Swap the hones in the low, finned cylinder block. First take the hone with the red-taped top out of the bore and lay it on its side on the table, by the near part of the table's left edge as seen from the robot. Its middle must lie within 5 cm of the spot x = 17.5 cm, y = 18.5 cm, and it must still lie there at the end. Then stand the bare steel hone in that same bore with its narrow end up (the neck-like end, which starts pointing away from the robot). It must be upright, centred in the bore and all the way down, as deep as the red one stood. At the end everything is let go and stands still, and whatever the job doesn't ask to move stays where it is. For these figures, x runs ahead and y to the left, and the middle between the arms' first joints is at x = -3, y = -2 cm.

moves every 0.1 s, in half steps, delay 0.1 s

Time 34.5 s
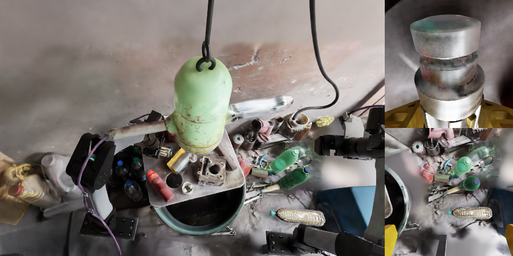C558 R621660331504588546600499492093 L467730361515598512526484595041

L492526496498500506500
L492526496498500506500
L492526496498500506500
L492526496498500506500
L492526496498500506514
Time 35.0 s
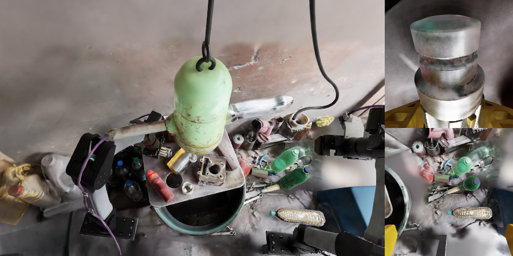C558 R621660331504588546600499492093 L467730361515598512526484595041

L492526494498500506500
L494524494496500506495
L489524487494500506486
L489526481490500506492
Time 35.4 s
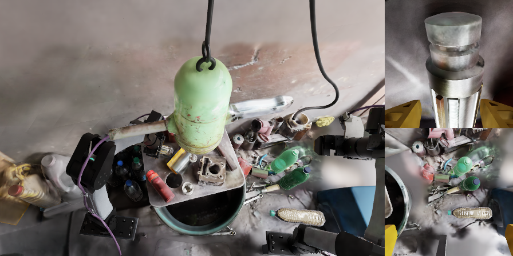C558 R621660331504588546600499492093 L467730364516597517525480595044

L489526477488500507500
L489524477488500507500
L489524477488500507500
L489524477488500507515
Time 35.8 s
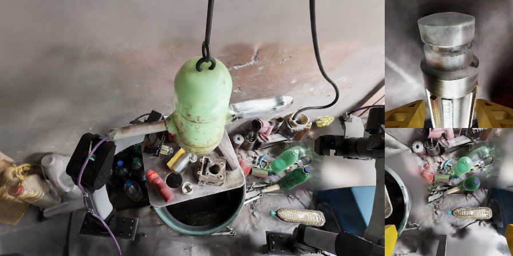C558 R621660331504588546600499492093 L467730364516597517525479594040

L489524477488500507515
L491518482490500504508
L496500492
L498498494
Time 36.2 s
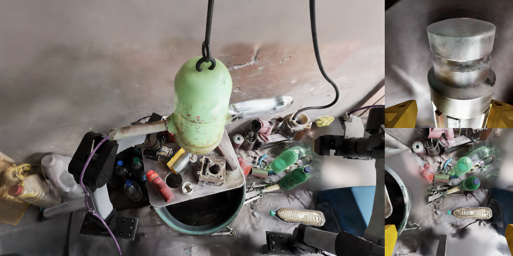C558 R621660331504588546600499492093 L466734362513598514526483595055

L496498494
L496498494
L496498494
L498498494
L498498494
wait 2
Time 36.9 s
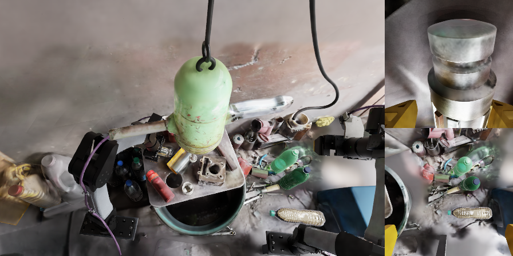C558 R621660331504588546600499492093 L466734361512598512526485595055

L502496504
L502496506
L502496506
L504496506
L504496506
L504496506
L502496506
L502488504502500498505
L500482502500502498505
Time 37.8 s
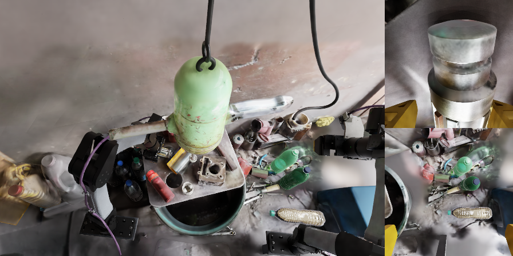C558 R621660331504588546600499492093 L466734360512599511526486596056

L494470508500504490508
L491458516503508484505
L477460523505506478500
L471462527509506476500
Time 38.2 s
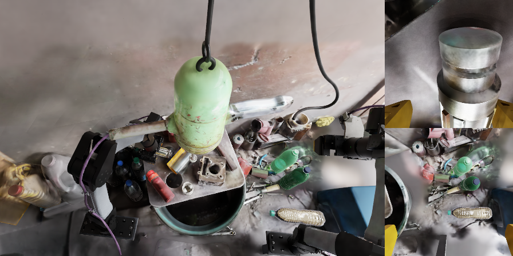C558 R621660331504588546600499492093 L463733359513599507526490596064

L475464525511506477500
L489476523513506481500
L501488518513506485500
L507494516513506487500
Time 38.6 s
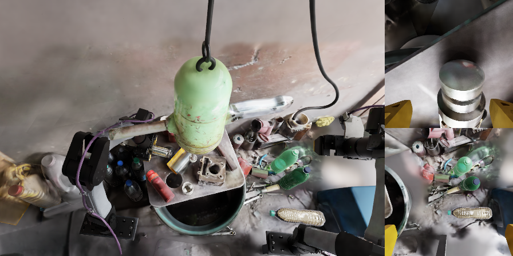C558 R621660331504588546600499492093 L458731362520598506525490596064

L509500516513504489493
L511504519514504491493
L513506521514504491500
L513510517512504491500
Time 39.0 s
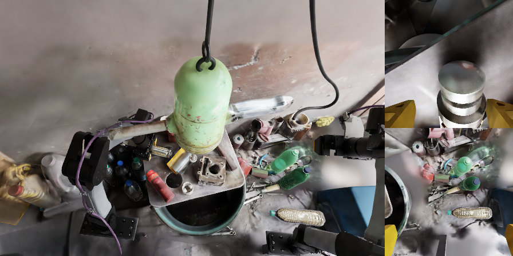C558 R621660331504588546600499492093 L458732362521598506525489596058

L513512515510504492500
L513512515510504494494
L511512513508504494494
L511510513508504494500
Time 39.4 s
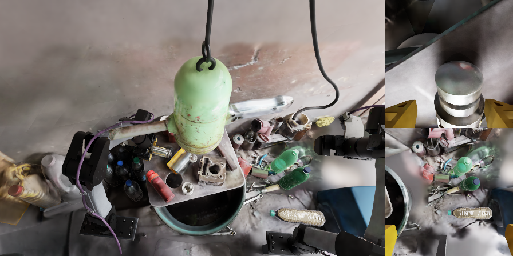C558 R621660331504588546600499492093 L458732362522597506525488596054

L509510514508502494500
L511508511508504494500
L509508512508504494500
L509506512508504496495
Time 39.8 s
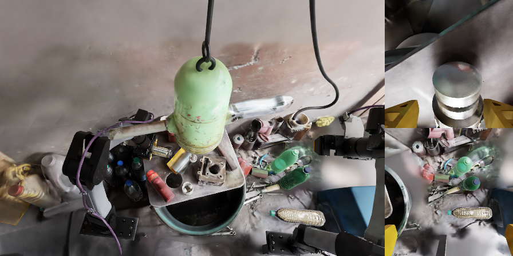C558 R621660331504588546600499492093 L459732362523597507525487596052

L507504512508502496495
L504502510
L502500504
hold
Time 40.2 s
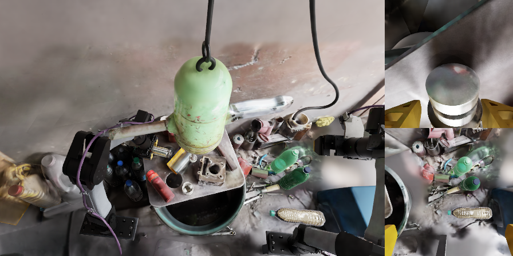C558 R621660331504588546600499492093 L459733363525597509526485595048

hold
L500498500500500500460
L500498500500500500460
L498498500498500500460
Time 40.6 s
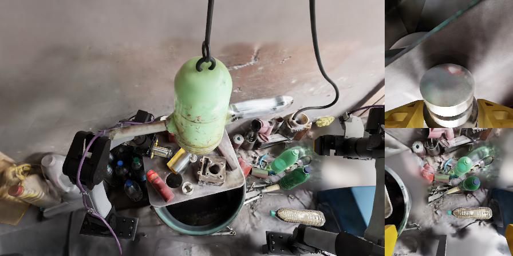C558 R621660331504588546600499492093 L460733364525596510526484595041

L498498498498500500460
L500498500500500500460
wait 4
L498486494496500502490
L495476486494500502490
L495448488
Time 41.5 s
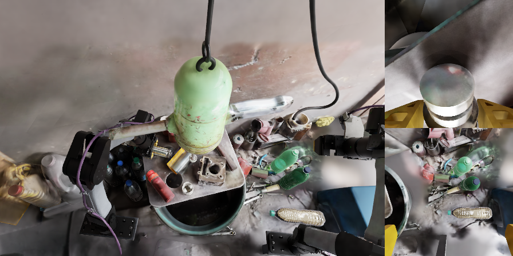C558 R621660331504588546600499492093 L460733363525596509526484595041

L494420492498502504490
L496398498512508507490
L503376512530514509490
L510366504545522512490
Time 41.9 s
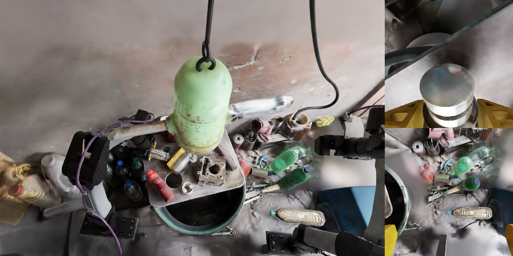C558 R621660331504588546600499492093 L457730359520598502529492595041

L518368491551528514490
L525384473551534516490
L520404457547534518490
L518422449543532520490
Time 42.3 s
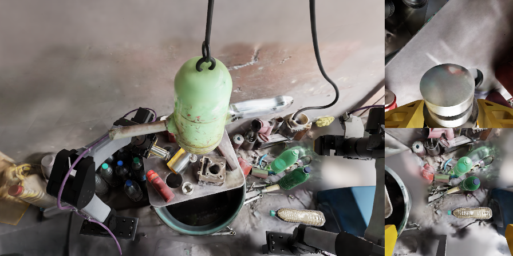C558 R621660331504588546600499492093 L460715355515597519544476587041

L520426451543532518490
L530424456547532516490
L534422462551532512490
L542424462553532509490
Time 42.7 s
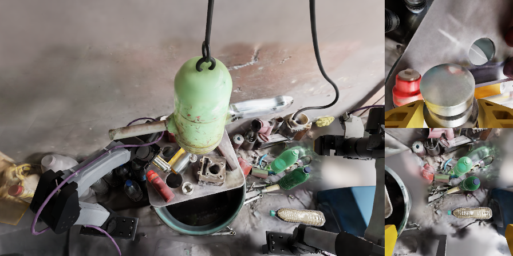C558 R621660331504588546600499492093 L465710343511595528564472572041

L544426464553530509490
L548428466552528507490
L551428469554526503490
L534436492546514498490
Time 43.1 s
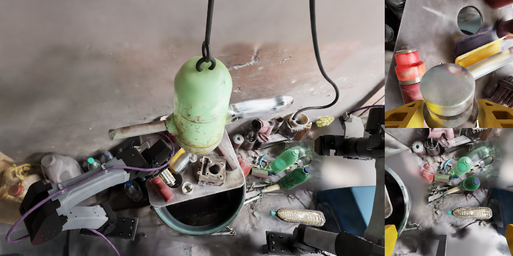C558 R621660331504588546600499492093 L473705331512591539582469548041

L538436494548512494490
L546432492550512492490
L544434498548510490490
L556430491545512486490
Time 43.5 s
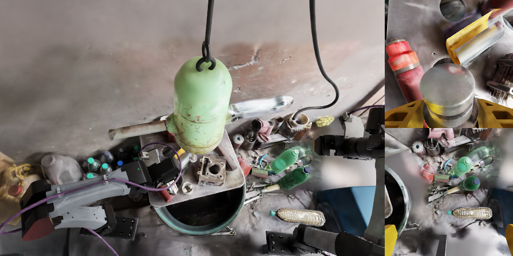C558 R621660331504588546600499492093 L479703323514587548591470529041

L564428495549512484490
L558428503547506482490
L574430498547510480490
L584426502551512479490
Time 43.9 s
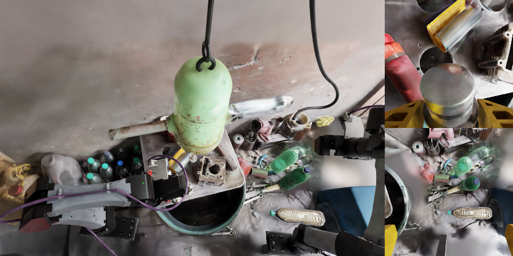C558 R621660331504588546600499492093 L485702317519582554595471512041

L577422510549508478490
L592414505551512475490
L601404509557514475490
L593402513553510473490
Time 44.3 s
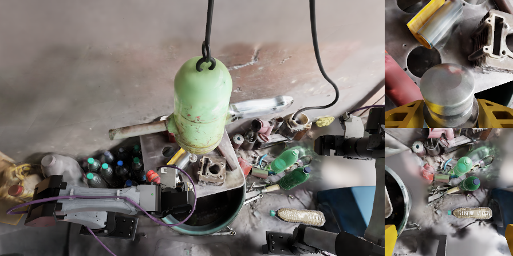C558 R621660331504588546600499492093 L492703312522576561597475496041

L603396513555512471490
L607388519561510473490
L593392521553504471490
L597386527557504471490
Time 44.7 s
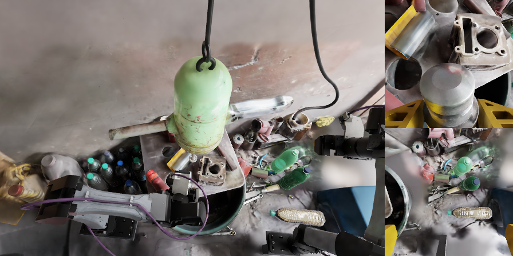C558 R621660331504588546600499492093 L502702310528567568596481479041

L598380535561502473490
L582382534555498473490
L586378544559494475490
L581372552561492475490
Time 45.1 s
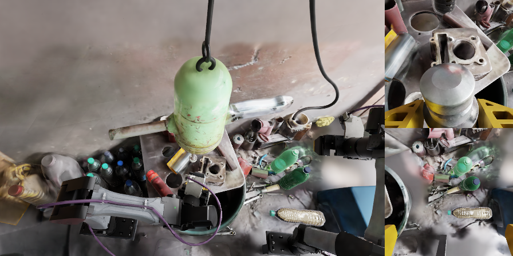C558 R621660331504588546600499492093 L512700312533558575594489467041

L568376547553488471490
L552380539542486468490
L543376550540482468490
L541376558543478470490
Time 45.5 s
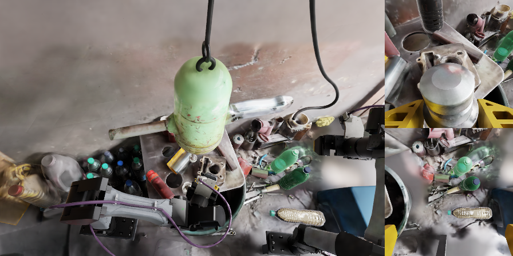C558 R621660331504588546600499492093 L520698315536548580592499460041

L541380562543476472490
L537382554541476470490
L532382546536478468490
L526384541532478466490
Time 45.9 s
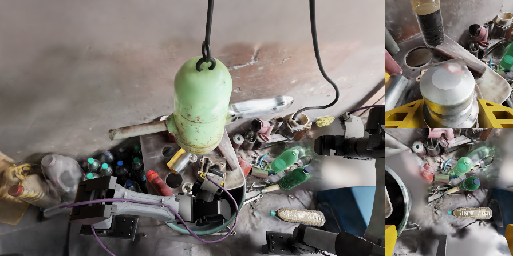C558 R621660331504588546600499492093 L524696320534541585592507460041

L522386541530476464490
L518390541528476465490
L516392541528476465490
L516394539526476465490
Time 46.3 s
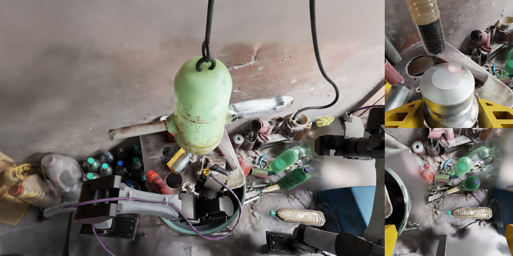C558 R621660331504588546600499492093 L526695323533538587591511461041

L516394535526476463490
L513394529524476461490
L509394526522476461490
L507394524520476459490
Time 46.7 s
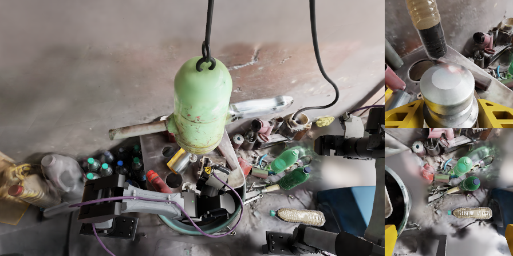C558 R621660331504588546600499492093 L527696325532536588591514461041

L507394522520476459490
L505396522520478461490
L503404520518478463490
L497424518515482469490
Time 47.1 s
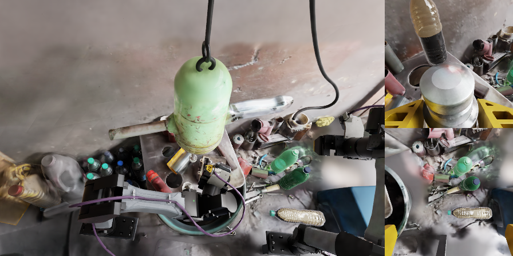C558 R621660331504588546600499492093 L529691326531531590593510464041

L491444514511484477490
L488462509507488484490
L490472504505492488490
L494478500504496490490
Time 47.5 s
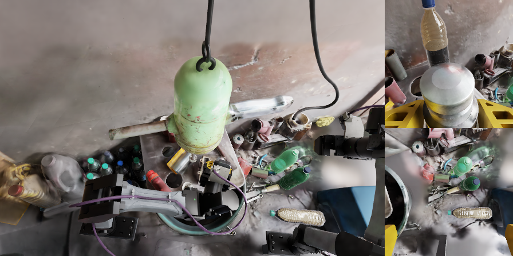C558 R621660331504588546600499492093 L529685328528524593595504470041

L498482500502500492490
L498488498
L498494498
hold
